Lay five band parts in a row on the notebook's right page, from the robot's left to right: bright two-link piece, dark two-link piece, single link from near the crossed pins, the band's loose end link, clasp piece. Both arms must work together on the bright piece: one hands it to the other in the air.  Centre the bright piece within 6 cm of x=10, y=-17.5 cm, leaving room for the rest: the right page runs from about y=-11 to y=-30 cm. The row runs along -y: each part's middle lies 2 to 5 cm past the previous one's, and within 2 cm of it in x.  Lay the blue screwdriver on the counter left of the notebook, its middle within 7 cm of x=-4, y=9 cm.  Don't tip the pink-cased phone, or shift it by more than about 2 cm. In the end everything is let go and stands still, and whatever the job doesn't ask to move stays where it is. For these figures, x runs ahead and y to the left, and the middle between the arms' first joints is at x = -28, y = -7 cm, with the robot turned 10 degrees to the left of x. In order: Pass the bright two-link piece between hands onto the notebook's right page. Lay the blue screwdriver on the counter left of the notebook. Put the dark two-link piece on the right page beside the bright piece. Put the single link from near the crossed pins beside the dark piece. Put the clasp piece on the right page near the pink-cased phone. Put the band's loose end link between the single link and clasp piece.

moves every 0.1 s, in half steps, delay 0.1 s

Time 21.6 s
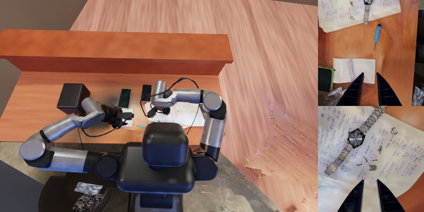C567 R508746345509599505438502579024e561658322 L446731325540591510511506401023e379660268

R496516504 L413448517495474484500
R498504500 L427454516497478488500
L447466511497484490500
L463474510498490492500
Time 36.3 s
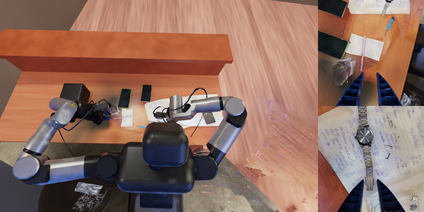C567 R522752327494600507517494598024e584656314 L428720328548587514529499404023e378662255

R500516500
R500506498
R500502500500500500476
R502502500500500500476
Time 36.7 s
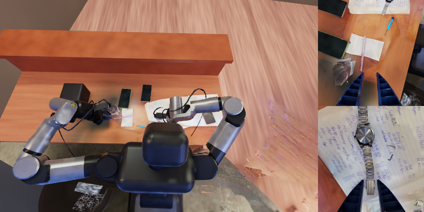C567 R522754327494600506517495598013e584657314 L428720328548587514529499404023e378662255

R502504502500500500488
R502504502500500500488
R502502500500500500488
R502502500
R502504502
R502504500
R502502500
R502502502
R502504500
R502504500
R502502500
R504484502
R504466502
R525452514502502502490
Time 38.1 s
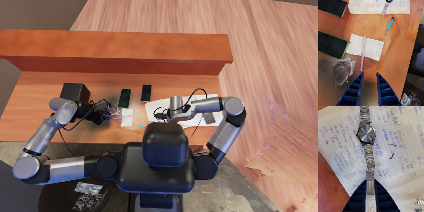C567 R523752326494600506517496598013e586657313 L428720328548587514529499404023e378662255

R551450525502502506490
R584470535500502508490
R606492541498504508490
R616502541497506510490
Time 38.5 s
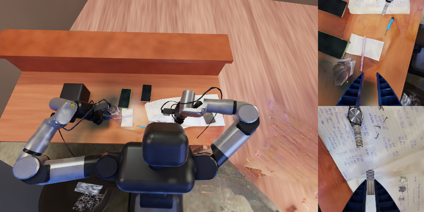C567 R538745333489599505516497599013e599655302 L428720328548587514529499404023e378662255

R616502541497506510490
R614502541497508510490
R610502541498508508490e539522454
R584520531498506506490e524524473
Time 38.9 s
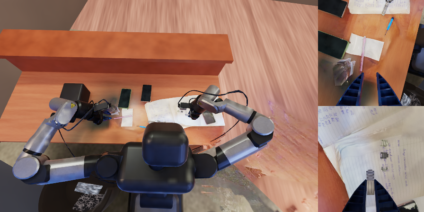C567 R558745340483599504517499599013e610658291 L428720328548587514529499404023e378662255

R557536522498506506490
R528540508
R512536501
R502520500
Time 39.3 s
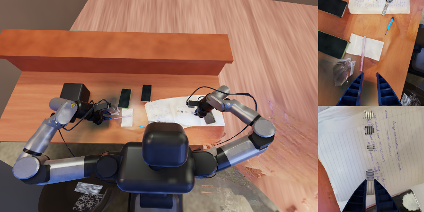C567 R568752344480598503520501598013e613661288 L428720328548587514529499404023e378662255

R502506500
R502500502
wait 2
R500500500500500500514
R500500500500500500508
